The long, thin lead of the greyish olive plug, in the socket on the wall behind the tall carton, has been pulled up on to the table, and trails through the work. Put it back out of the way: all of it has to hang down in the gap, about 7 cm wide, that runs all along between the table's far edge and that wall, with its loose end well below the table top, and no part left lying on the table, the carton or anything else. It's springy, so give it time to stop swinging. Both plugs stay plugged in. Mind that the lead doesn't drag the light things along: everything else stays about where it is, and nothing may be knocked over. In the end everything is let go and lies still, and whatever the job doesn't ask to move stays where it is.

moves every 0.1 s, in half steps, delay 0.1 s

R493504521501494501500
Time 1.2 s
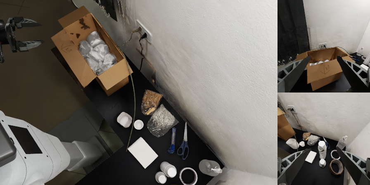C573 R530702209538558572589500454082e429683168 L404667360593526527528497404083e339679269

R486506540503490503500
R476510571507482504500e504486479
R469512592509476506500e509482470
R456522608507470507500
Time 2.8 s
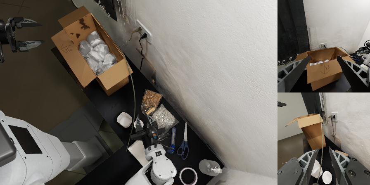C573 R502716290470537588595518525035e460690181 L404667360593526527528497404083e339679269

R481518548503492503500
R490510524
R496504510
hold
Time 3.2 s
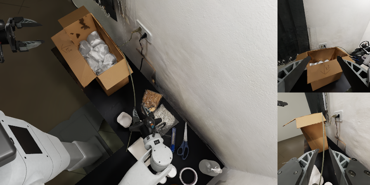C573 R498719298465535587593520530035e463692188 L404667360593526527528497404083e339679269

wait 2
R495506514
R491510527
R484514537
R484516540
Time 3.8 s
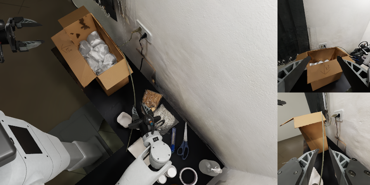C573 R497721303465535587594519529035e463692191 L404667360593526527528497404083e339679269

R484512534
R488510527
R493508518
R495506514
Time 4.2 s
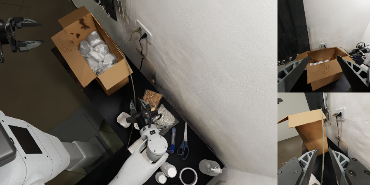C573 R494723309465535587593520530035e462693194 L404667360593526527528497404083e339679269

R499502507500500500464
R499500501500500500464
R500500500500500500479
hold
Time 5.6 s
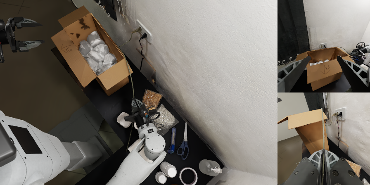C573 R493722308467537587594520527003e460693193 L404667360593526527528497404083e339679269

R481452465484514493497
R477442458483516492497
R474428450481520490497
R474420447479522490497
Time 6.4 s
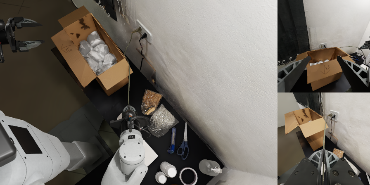C573 R491692295491561579599499511003e464688181 L404667360593526527528497404083e339679269

R574444527498478456497
R588470535496482455497
R594502541492486459497
R597522544492490462497
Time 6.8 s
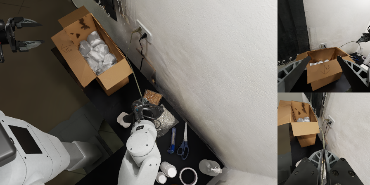C573 R508686302500564576592470526003e483682186 L404667360593526527528497404083e339679269

R598532545492490462497
R598534545492490462497
R598532545492492462497e530488546
R597532547492492465497e525490549
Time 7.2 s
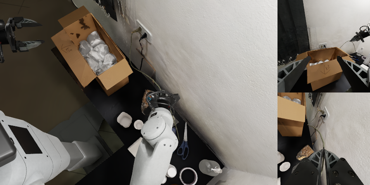C573 R528692311514566574577446534003e492678193 L404667360593526527528497404083e339679269

R586530544494492469497
R583528538494494469497
R568524533494496475497
R557518527495496479497
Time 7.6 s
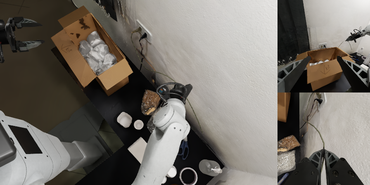C573 R545698319525565572562433540003e496676201 L404667360593526527528497404083e339679269

R541512521497496486497
R529510514498498490497
R516504507
R504502501
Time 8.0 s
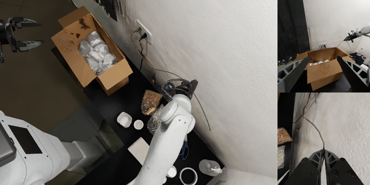C573 R551700322529564571556428542003e498674205 L404667360593526527528497404083e339679269

hold
hold
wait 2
R501516501
R501532501
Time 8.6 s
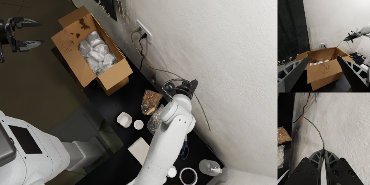C573 R551700322529563572555428541003e497675205 L404667360593526527528497404083e339679269

R499560499
R497576497497502503497
R497594494496502504497
R497600497
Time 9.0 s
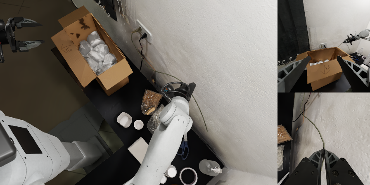C573 R551711323529564571556428541003e495677205 L404667360593526527528497404083e339679269

R499604496497502506497
R499604496497502506497
R500604494
R497606494497502503497
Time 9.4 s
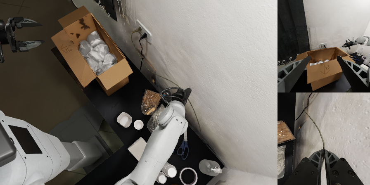C573 R552733323529564571558429541003e491680209 L404667360593526527528497404083e339679269

R497606494496502504497
R499602496496502504497
R501588496e484504546
R501578496e487502545
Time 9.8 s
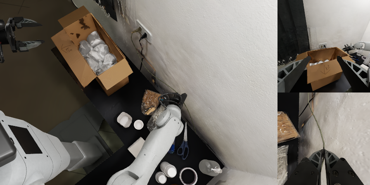C573 R551752322528566570559431542003e489681216 L404667360593526527528497404083e339679269

R501558496499504504497
R506542494
R504520499
R501508499
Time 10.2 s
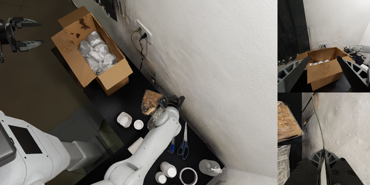C573 R552761322528567569561432541003e487681222 L404667360593526527528497404083e339679269

hold
hold
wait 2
R499500499500500500523
R499500499500500500523
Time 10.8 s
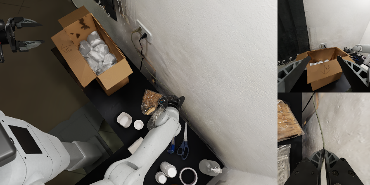C573 R552761322528567569561432541006e487681222 L404667360593526527528497404083e339679269

R500502497500500500516
R501502496
hold
hold
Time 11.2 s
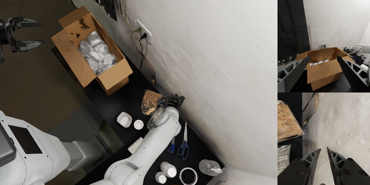C573 R551761322528567569560432541025e487681222 L404667360593526527528497404083e339679269

hold
R497488489
R491478478
R482454452
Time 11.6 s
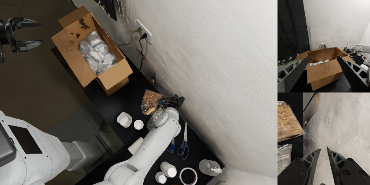C573 R551760320528567569560432542025e487682218 L404667360593526527528497404083e339679269

R472436437
R471428430503500500540
R466428431503498500540
R472440442501498499540
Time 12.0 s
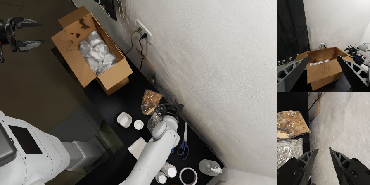C573 R546748308528567569561432541048e485684199 L404667360593526527528497404083e339679269

R479450452500500500524
R484464468500500500511
R491472475
R493488487
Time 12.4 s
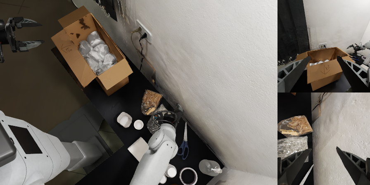C573 R542739299528567569560432542081e483683186 L404667360593526527528497404083e339679269

R499496496
hold
hold
hold
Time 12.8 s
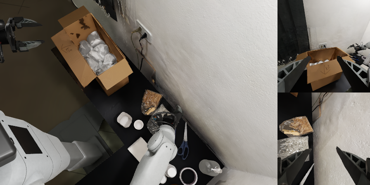C573 R542738298528567569560432542081e483683185 L404667360593526527528497404083e339679269

hold
hold
hold
hold
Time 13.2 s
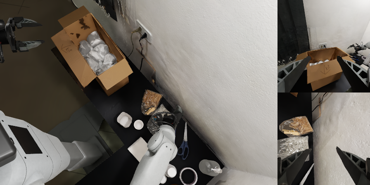C573 R542738298528567569560432542081e483683185 L404667360593526527528497404083e339679269

hold
hold
hold
hold
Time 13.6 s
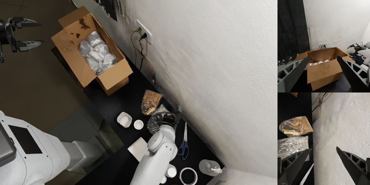C573 R542738298528567569560432542081e483683185 L404667360593526527528497404083e339679269

hold
hold
hold
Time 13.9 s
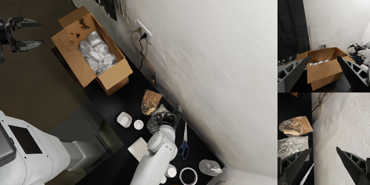C573 R542738298528567569560432542081e483683185 L404667360593526527528497404083e339679269

hold
hold
hold
hold
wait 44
done
